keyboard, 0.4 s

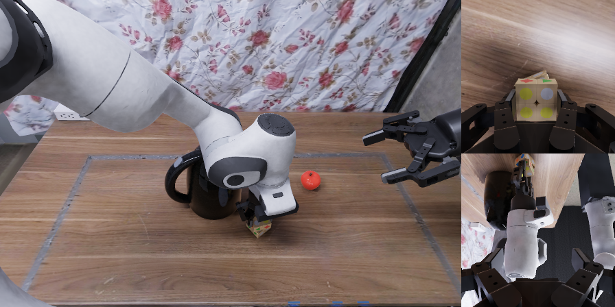R 270 350 332, -87 50 0, 0 1 -100, 85. L 91 638 376, 1 100 0, -96 1 -28, 46. Camera 688, 1 72 70, 100 -2 0

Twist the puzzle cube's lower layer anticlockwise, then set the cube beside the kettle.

L> z39
